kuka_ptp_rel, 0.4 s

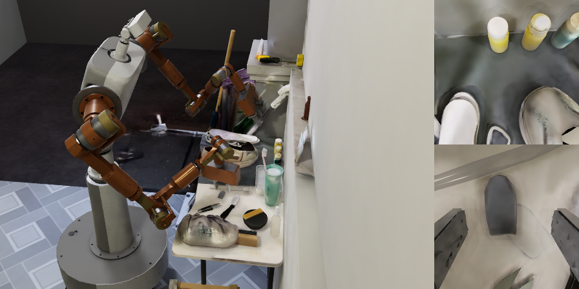R joints 150 -98 -101 -87 15 111 -35, 386 -60 47, 6 20 -98, 95 -30 0, 46. L joints 29 84 -65 -111 -7 112 -41, 527 284 194, 53 -5 -85, -8 -100 1, 84. Camera 519 -1561 1300, -9 82 -56, 99 10 0

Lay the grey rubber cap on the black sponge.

R: PTP_REL {A1 -0.67, A2 0.36, A3 -1.19, A4 1.75, A5 0.43, A6 -2.63, A7 0.40}
R: GRIP(45.9)
